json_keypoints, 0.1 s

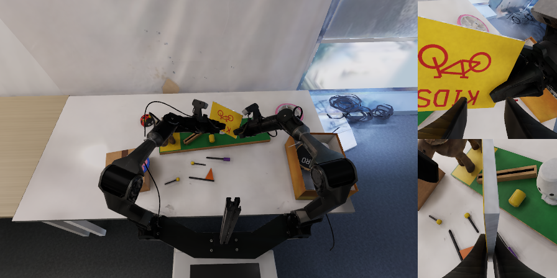R 331 -66 218, 22 73 -65, 71 -58 -40, 4. L 329 11 269, 34 -81 -48, -68 -57 47, 35. Camera -196 46 966, 55 1 -84, 0 -100 -1
{"right": {"points": [304.7, -153.4, 296.0, 322.6, -59.1, 223.0, 340.0, -73.2, 213.1]}, "left": {"points": [288.5, 107.6, 327.2, 310.3, -4.9, 282.0, 347.8, 26.2, 256.2]}}

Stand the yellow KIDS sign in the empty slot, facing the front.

{"right": {"points": [318.5, -160.5, 300.9, 343.3, -63.0, 234.8, 352.1, -75.8, 222.2]}, "left": {"points": [310.7, 111.5, 325.1, 346.6, -1.1, 290.3, 369.7, 32.1, 251.6]}}
